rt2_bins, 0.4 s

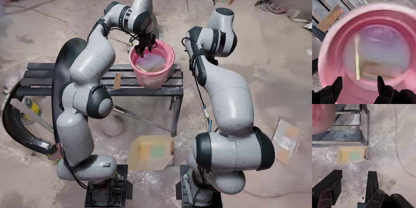R 460 -245 1250, -5 7 -100, 0 -100 -7, 56. L 630 39 1218, 0 0 -100, 73 -68 0, 63. Camera -139 -18 2039, 47 0 -88, 0 -100 0

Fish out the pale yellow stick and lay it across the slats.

0 128 128 128 128 128 128 99 129 129 106 137 137 129 162
